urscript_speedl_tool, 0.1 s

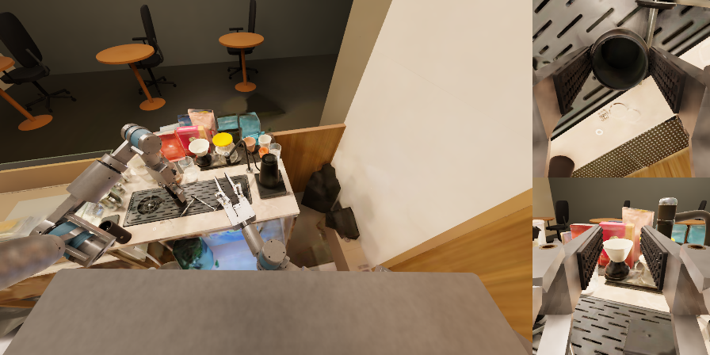R -172 551 436, -49 0 87, 87 0 49, 34. L -400 701 443, 0 100 0, 91 0 -42, 50. Base. Camera 781, 0 78 62, 100 0 0

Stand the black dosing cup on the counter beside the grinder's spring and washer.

speedl(in_tool([0.000, 0.000, 0.000, 0.00, 0.00, 0.00]), a=5) # right
rq_move(160) # right
speedl(in_tool([0.000, 0.000, 0.000, 0.00, 0.00, 0.00]), a=5) # left
rq_move(140) # left
set_base([0.000, 0.000, 0.00])
